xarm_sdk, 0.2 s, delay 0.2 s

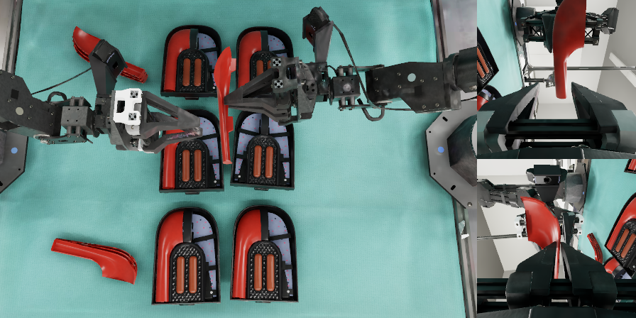R 32 -8 212, -5 99 -15, 0 -15 -99, 4. L -8 48 212, -1 -100 0, 1 0 100, 42. Camera -192 -10 791, 23 -1 -97, 1 -100 1
right.set_servo_cartesian([32.3, -8.1, 212.4, -98.5, 0.1, 2.9])
right.set_gripper_position(50)
left.set_servo_cartesian([-7.6, 48.0, 212.4, 89.9, 0.6, -0.4])
left.set_gripper_position(538)

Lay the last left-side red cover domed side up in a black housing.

right.set_gripper_position(0)
left.set_servo_cartesian([-4.3, 12.0, 217.8, 87.0, 2.3, 0.3])
left.set_gripper_position(489)
